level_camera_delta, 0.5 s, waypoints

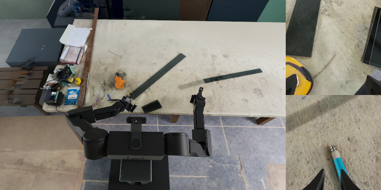R 437 1175 651, 17 72 68, 97 2 -26, 20. L -82 1202 614, 51 68 52, 73 -3 -68, 86. Camera 1278, 0 87 50, 100 0 0

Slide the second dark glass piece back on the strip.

R517481483501496498501 L458492527497491506502
